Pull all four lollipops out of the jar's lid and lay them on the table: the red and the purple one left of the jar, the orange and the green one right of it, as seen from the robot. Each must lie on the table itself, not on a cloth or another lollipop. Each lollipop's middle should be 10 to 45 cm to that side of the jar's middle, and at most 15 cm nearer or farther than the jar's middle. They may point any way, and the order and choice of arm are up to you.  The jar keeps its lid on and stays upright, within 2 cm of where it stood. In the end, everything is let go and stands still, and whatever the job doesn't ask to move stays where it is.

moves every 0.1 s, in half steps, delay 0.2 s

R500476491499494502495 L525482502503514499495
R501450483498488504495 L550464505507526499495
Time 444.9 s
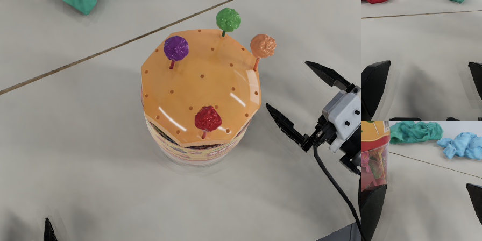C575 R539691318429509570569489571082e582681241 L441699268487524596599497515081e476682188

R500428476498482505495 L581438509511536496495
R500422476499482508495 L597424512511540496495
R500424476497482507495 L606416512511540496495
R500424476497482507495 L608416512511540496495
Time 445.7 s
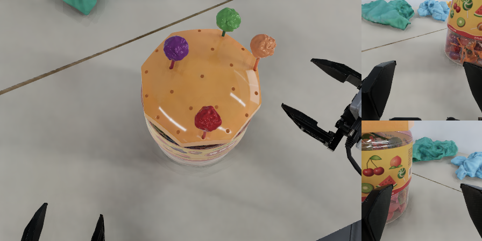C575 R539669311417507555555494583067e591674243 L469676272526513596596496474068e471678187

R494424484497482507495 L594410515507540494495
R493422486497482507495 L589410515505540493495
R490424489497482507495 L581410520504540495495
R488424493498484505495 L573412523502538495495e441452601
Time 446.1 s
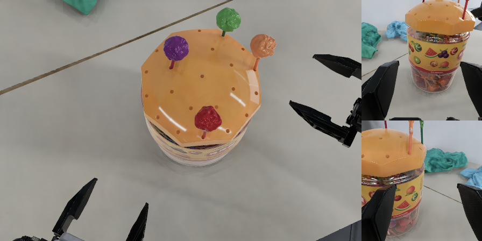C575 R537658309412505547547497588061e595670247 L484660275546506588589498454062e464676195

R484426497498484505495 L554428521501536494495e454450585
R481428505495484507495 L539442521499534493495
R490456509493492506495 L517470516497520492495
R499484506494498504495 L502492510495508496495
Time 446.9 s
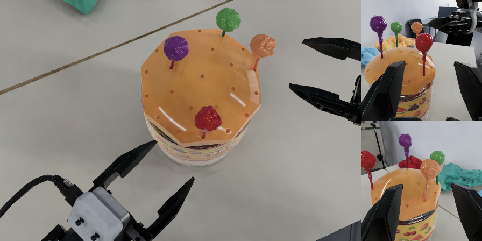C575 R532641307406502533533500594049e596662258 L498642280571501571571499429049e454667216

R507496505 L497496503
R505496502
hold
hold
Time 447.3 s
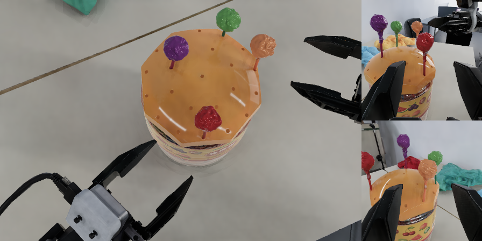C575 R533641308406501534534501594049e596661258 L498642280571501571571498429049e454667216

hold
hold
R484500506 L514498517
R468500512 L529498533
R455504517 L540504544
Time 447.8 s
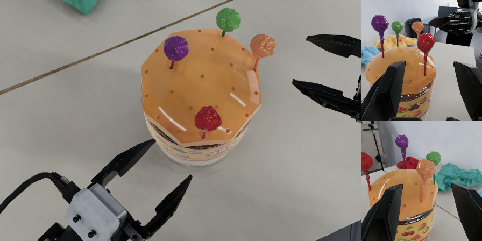C575 R533641308406501535535501594049e595661258 L498641281571501571571499429049e454667217

R454508519 L541512546497498501500
R454510521 L540512548
R454510519 L543510547
R465510515500502496495 L530508537500498500495
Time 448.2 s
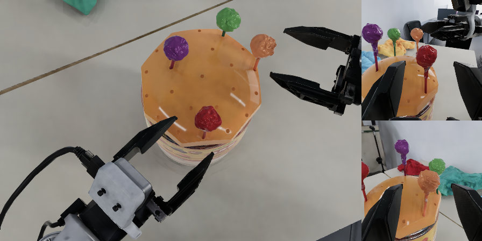C575 R525640311406500533533501594049e592661263 L505640288571500570570499429049e456667225

R475508511500502496495 L520506524500498500495
R488506508500502496495 L510504513502498501495
R493504506501500498495 L507500505502498501495
R497502503501500498495 L504498502502500501495
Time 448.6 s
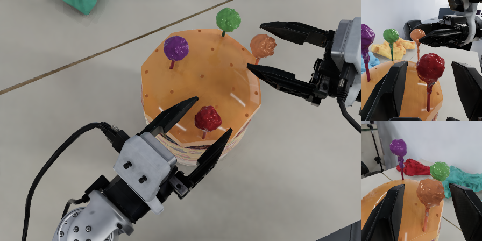C575 R520641312406502534534501594043e589661266 L509641293571500571571498429044e459667230

R497500503502500501495 L504498502502500501495
R497496501502500501495 L504498500502502501495
R497496501502500501495 L504498500502500501495
R498498499503500499495 L502498501502500501495
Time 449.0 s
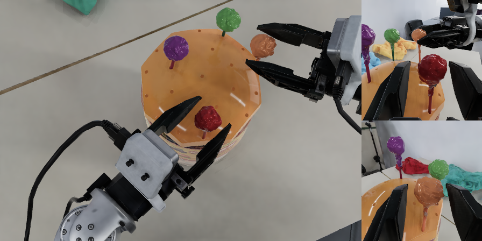C575 R520642313406502534534502594036e589661267 L509642293570501571571498430037e459667231

R500500500503500499495 L503498499502500501495
R500500500502500501495 L503498499502500501495
R500498500500500500495 L503498499500500500495
R500500500500500500495 L501498498501500498495
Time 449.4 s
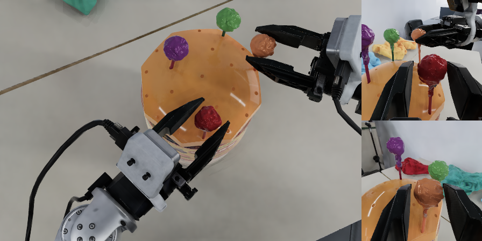C575 R520641313406502534534500594029e588661267 L509641293570500571571499430030e459667231

R500500500500500500495 L501500498500500500495
R500502500500500500495 L501500498500500500495
R500500500500500500495 L500502500498500499495
R500500500500500500508 L500502500498500499495
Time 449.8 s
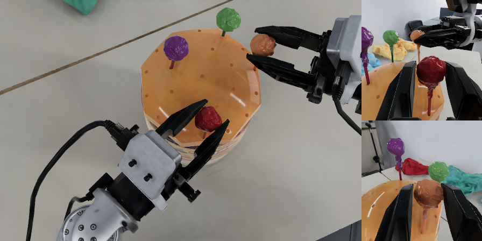C575 R520641313406502534534500594027e588661267 L510641293570500571571499430026e459667231

L500500500498500499508
R500498500
R500484500 L498484499
R500470500 L500468500
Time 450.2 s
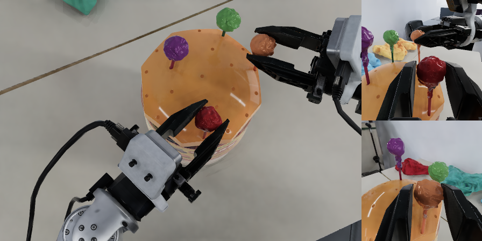C575 R520641313406502534534500594027e588661268 L510641293570500572572499430026e459666232

R500448500 L498448499
R500436500 L497440501
R502456501 L496460500
R503482499 L495484502
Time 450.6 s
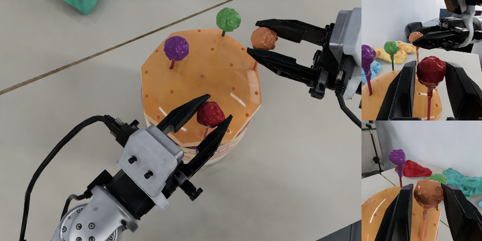C575 R519634313406502534534498594027e588658269 L510633293570500571571500430026e459663235

L494500504
R502496501 L494500504
L497500503
L497498503
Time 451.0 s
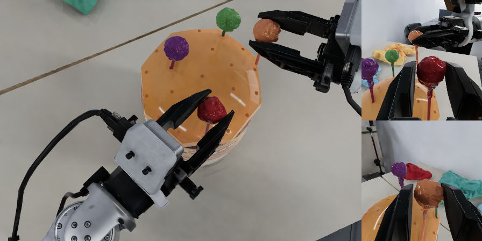C575 R519632313406502534534500594027e588655271 L510631293570500571571499430026e459660237

L497498503
hold
hold
hold
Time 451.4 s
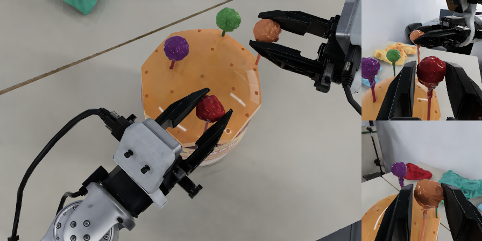C575 R520632313406502534534500594027e588654271 L510631293570501571571499430026e458659236

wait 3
R524516500497500488500 L477510483493500510500
R548532501494502473500 L452520466484502521500
R546532500493502475500 L454518467483502519500
R538538508493502475500 L457528473481504518500
R538548517492502473500 L452542479479502519500
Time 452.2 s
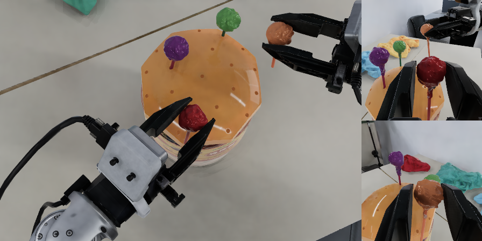C575 R524634313407511535535498594027e591652269 L504633290569509572572501431026e455657233

R537548521494504473500 L449542486480500520500
R534558522493502471500 L448550495480498520500
R534564522492502468500 L446558498479498523500
R532556523495502472500 L450556500480498522500
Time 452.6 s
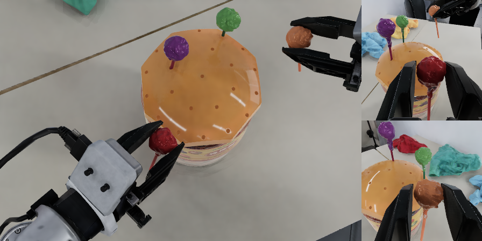C575 R530641315410526534535497594027e594648267 L497638286569525568570502429026e450652227

R530560522493502471500 L450558504480498522500
R531564524494502469500 L449566506480498522500
R528556521495504472500 L453560508482498521500
R527562523493504471500 L456564507480498522500
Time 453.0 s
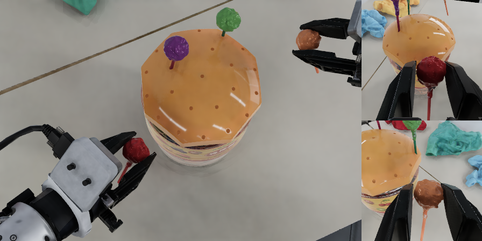C575 R535650318416542533534495594027e595645267 L489647285565541564570502428026e448649223

R529566524493502466500 L453570508478498525500
R527560523493502471500 L457560508481498522500
R530566522494502469500 L457562509481498522500
R528570521493502466500 L456568511481500524500
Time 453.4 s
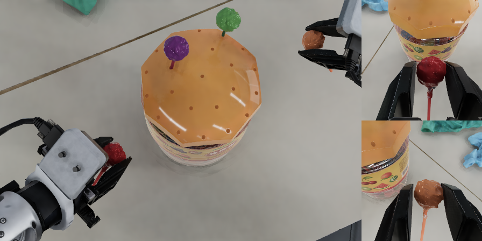C575 R539659321424557532534492594027e593643268 L481658286558556559570503428026e447646221

R522560519496502470500 L458562510483498523500
R525568518494502469500 L459566508481498524500
R527572518493504466500 L461572509480500526500
R523562517493502471500 L466562509483500523500
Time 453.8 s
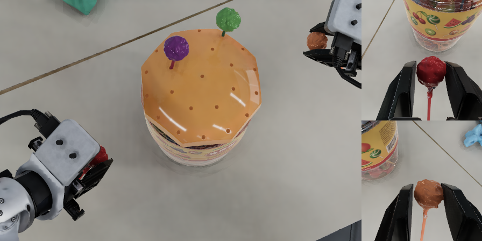C575 R543669325435569531533489594027e591643271 L475668287550569552569504428026e448645223

R523566517492502468500 L466568509481500524500
R523572517491502466500 L466572509480500526500
R520564515494502469500 L470564509482500525500
R521568511495502467500 L469568506482500525500
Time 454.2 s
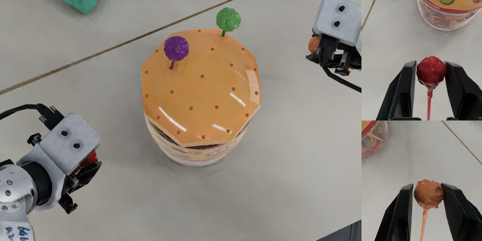C575 R546679328448580528533488594027e587644274 L470679289541580543568504427026e449646226

R519568511495502467500 L473568506482500525500
R516562509494502469500 L475564507482500525500
R518556508495502472500 L477556503483500523500
R515548505496502474500 L483546504487500520500
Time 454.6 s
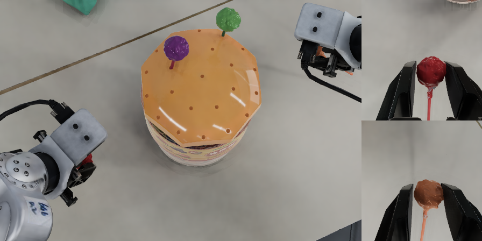C575 R548690330462589525531486594027e582647277 L466691290530589533567505426026e451647232

R511544505497500477500 L486540503488500517500
R509534504497500481500 L488532501491500516500
R508528506498500484500 L488526501492500514500
R505522504499500487500 L490518502495500511500
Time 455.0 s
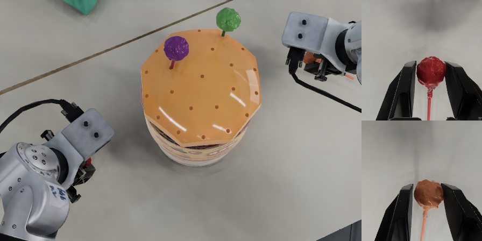C575 R549698330474594523531486594027e578649279 L464699290521594525567505426026e454649236

R503518503501498487500 L492516503495500511500
R504518502499498487500 L494514504495500511500
R504518502500498485500 L495516502494500513500
R504518502500500485500 L491516500494500513500
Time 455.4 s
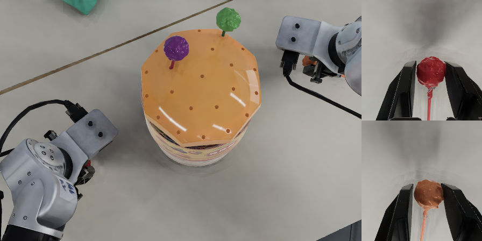C575 R550702331481596521530485594027e575650280 L464703290516597520566505425026e456650238

R504512502500500489500 L491510500495500511500
R503504503501498492500 L494502504499500508500
L495498502
L497498503
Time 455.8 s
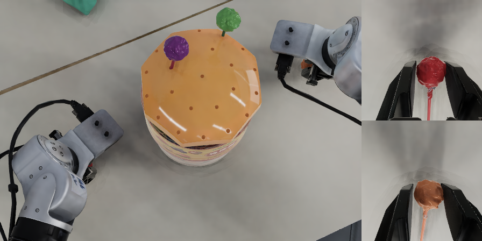C575 R550704331486597521530484594027e573651281 L463705290512598518566505425026e457651240

L497498503
L497498503
hold
hold
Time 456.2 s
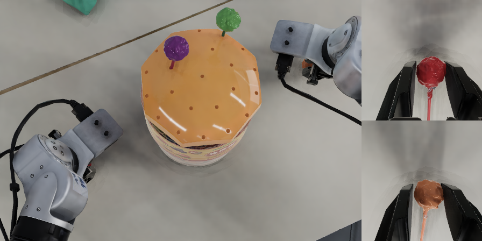C575 R551704331487597521529484594027e573651281 L463705290511598518566506425026e457651240

hold
hold
R498500499500500500514 L502500501500500500514
R500500500500500500512 L502500501500500500513
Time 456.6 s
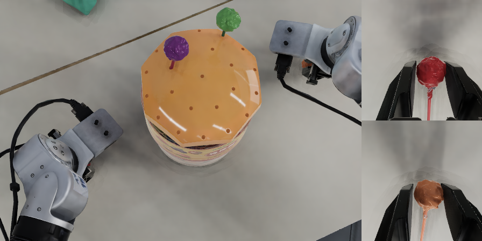C575 R551704331488597521528483594027e573651281 L463705290510598518566507425026e457651240

R500500500500500500507 L500500500500500500508
hold
hold
hold
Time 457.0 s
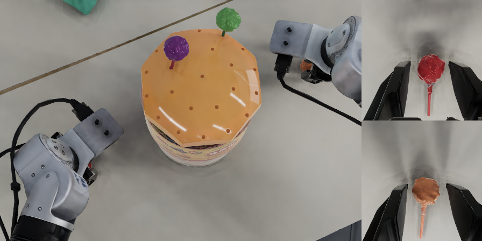C575 R550704331488597521528483594038e573651281 L463705290510598518566507425038e457650239

R499476493501498513509 L505474498509498489509
R497452488501494527509 L508448497520496480509
R487436481502492540505 L522428499529496469506
R470432478501490546500 L538426499531496465500
R463430479502488549500 L545424502531498465500
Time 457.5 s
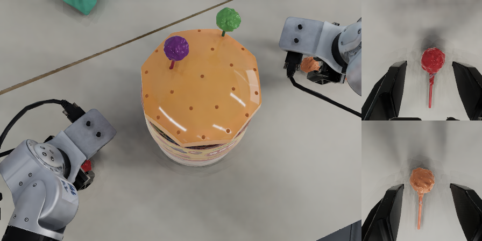C575 R552698330478595522528485595047e578649279 L462698290516595527568509427047e454649235

R461426480504488550500 L546422505531496465500
R461426480505490548500 L545422507531496465500
R461424480505490548500 L543424506532496466500
R462422481505490548500 L543422506532496466500
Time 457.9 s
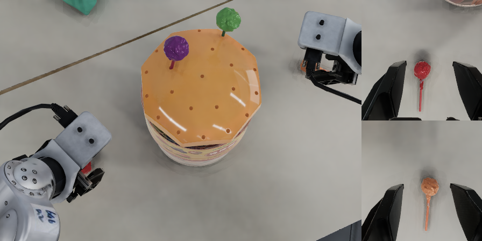C575 R547688326453586522526490596047e585647275 L469686290532584543571509430047e450649229

R463422484505490548500 L543420506532496466500
R463422484505490548500 L541418507532496466500
R463422484505490548500 L539420506532494468500
R466420483505490548500 L539420506532496468500
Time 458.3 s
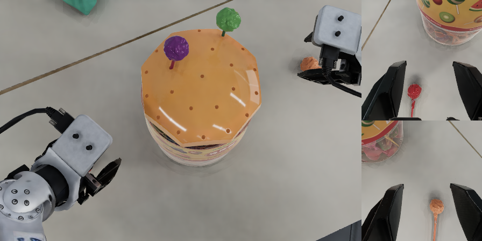C575 R541677324432570520523495597047e589647272 L476674292545568558575508434047e449652225

R467418486505490548500 L539422506530496467500
R467420486505490548500 L534422508530496467500
R467422486505490548500 L534424508530496467500
R471422487503490547500 L531424509530496467500e522538519
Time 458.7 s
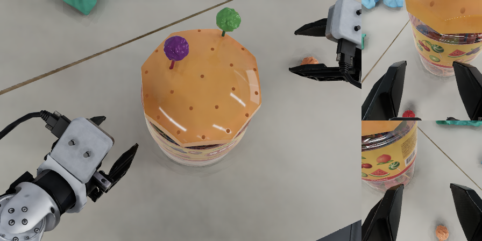C575 R536667321417553518520498598047e590648271 L482663294552550569577507437047e450655224

R471422487503490547500 L531424509530496467500e526538525
R472424490503490547500 L525426513529494469500
R473420492505492548500 L520430513528494471500
R473422497504492545500 L521432516526496470500
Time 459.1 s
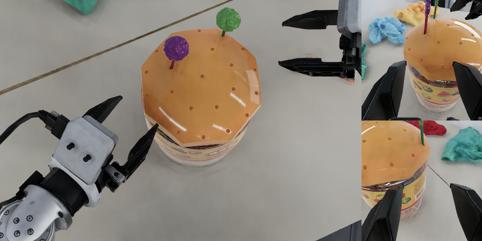C575 R530656320405529513514500599047e589651271 L488649296558525578580504440047e454661228

R473422497504492541500 L522430519525496472500
R485448500501496527500 L514452513516498483500
R496474498500498515500 L507480505506500492500
R503490499499500506500
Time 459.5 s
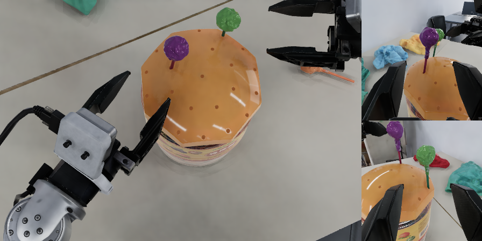C575 R524643319400505508508500600047e586654273 L492636300557502582582500443047e459665233

R503492499
R503492497 L503502497
R503492497 L503502497
R501494498
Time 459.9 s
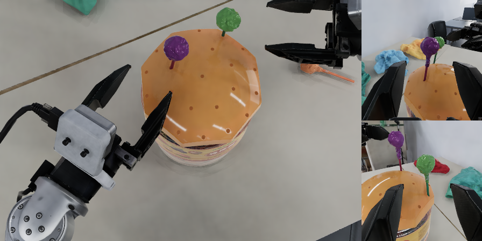C575 R524642319400503508508500600047e585654274 L492636300556501583583500444047e459665234

hold
hold
hold
hold
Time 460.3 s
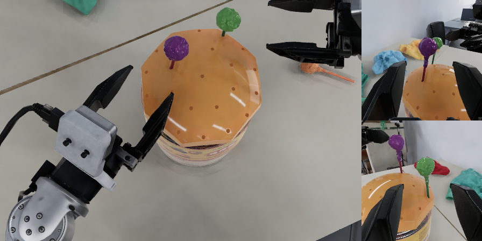C575 R525642319400502508508501600047e585654274 L492636300557501582582499443047e459665234

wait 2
R484500502 L511498516
R463500504 L519498530
R448500503 L528500541
R446506505 L527504543
